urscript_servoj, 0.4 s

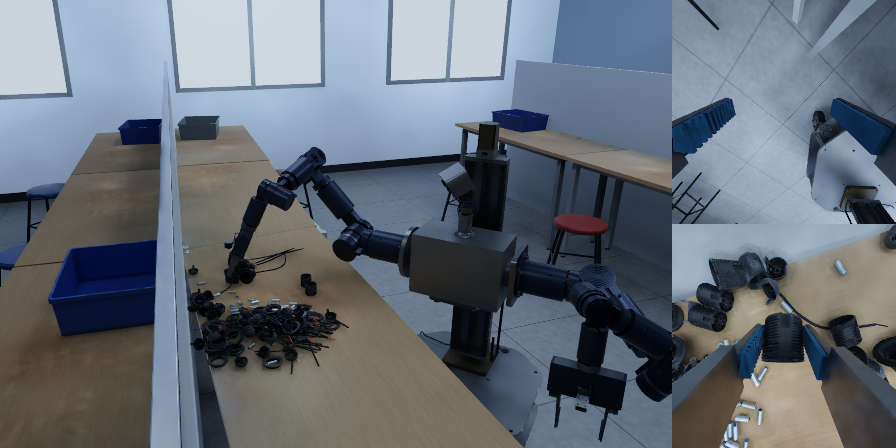R joints 77 50 91 92 119 -62 -113, 426 -673 96, 27 -31 -91, -83 -55 -6, 36. L joints -151 -50 138 -118 -72 118 -64, 469 436 -39, 11 2 -99, 2 -100 -2, 92. Torso joints 227. Base. Head -58 32. Camera 1686 482 871, -81 -48 -34, -51 86 0
servoj([1.3403, 0.8807, 1.5885, 1.6011, 2.0754, -1.0806, -1.9720]) # right
rq_move(155) # right
servoj([-2.6324, -0.8738, 2.4065, -2.0528, -1.2557, 2.0533, -1.1208]) # left
rq_move(1) # left
set_torso([0.227])
set_base([0.000, 0.000, 0.0000])
set_head([-1.0099, 0.5575])

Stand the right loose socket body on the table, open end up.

servoj([1.1946, 0.8302, 1.7357, 1.2632, 2.2784, -1.3918, -2.1341]) # right
rq_move(186) # right
set_base([0.000, 0.000, 0.0003])
set_head([-1.0085, 0.5557])
